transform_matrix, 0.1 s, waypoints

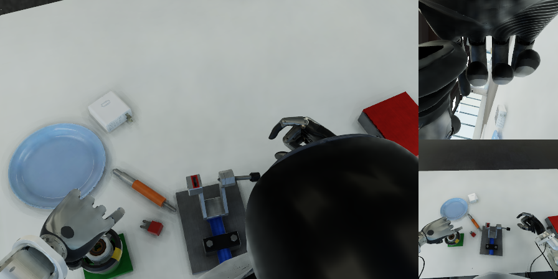R 263 -102 114, 7 100 6, -100 7 0, 27, tips -5 -71 136, -6 -111 134, 5 -76 88, 19 -80 85, 30 -85 75. L 202 207 101, 16 12 -98, 63 -78 1, 80, tips -12 51 137, -13 149 129, 7 79 84, 22 81 85, 36 82 77. Camera -32 94 714, 48 -14 -86, -27 -96 0
right matrix: 0.000 -0.998 0.066 0.263 0.059 0.066 0.996 -0.102 -0.998 0.004 0.059 0.114; gripper: 0.027; thumb: -0.005 -0.071 0.136; index: -0.006 -0.111 0.134; middle: 0.005 -0.076 0.088; ring: 0.019 -0.080 0.085; little: 0.030 -0.085 0.075
left matrix: 0.762 0.627 0.163 0.202 0.615 -0.779 0.123 0.207 0.205 0.006 -0.979 0.101; gripper: 0.080; thumb: -0.012 0.051 0.137; index: -0.013 0.149 0.129; middle: 0.007 0.079 0.084; ring: 0.022 0.081 0.085; little: 0.036 0.082 0.077

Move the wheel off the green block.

right matrix: -0.003 -0.998 0.065 0.263 0.060 0.065 0.996 -0.102 -0.998 0.007 0.059 0.113; gripper: 0.030; thumb: -0.005 -0.072 0.135; index: -0.006 -0.110 0.133
left matrix: 0.755 0.639 0.150 0.196 0.626 -0.769 0.125 0.216 0.195 -0.001 -0.981 0.095; gripper: 0.084; index: -0.013 0.148 0.129
